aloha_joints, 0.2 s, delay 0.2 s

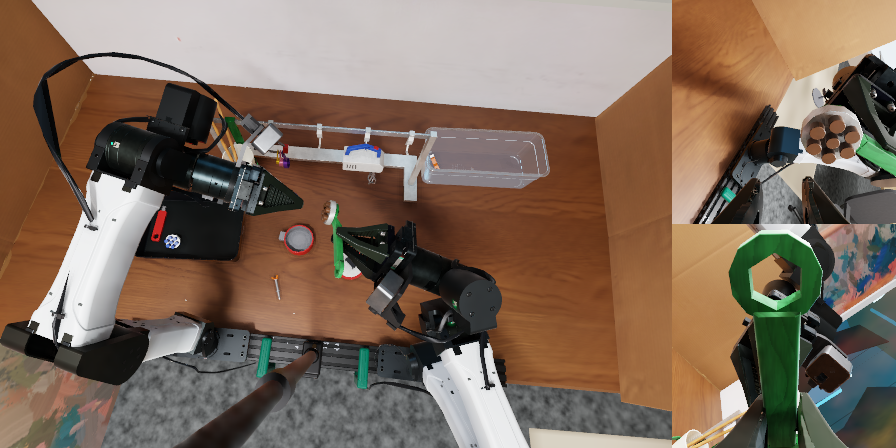R joints 21 41 30 40 -56 -36, 167 -43 410, 20 95 25, 44 -32 84, 13. L joints -14 83 97 -82 66 5, 222 37 393, -5 -92 -38, -51 -30 80, 18. Camera 17 -44 871, 34 2 -94, 10 -100 1
[-0.241, 1.452, 1.687, -1.430, 1.150, 0.080, 0.19, 0.364, 0.721, 0.527, 0.690, -0.980, -0.620, 0.14]

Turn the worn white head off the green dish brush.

[-0.259, 1.458, 1.722, -1.434, 1.191, 0.106, 0.18, 0.362, 0.718, 0.510, 0.693, -0.968, -0.637, 0.00]
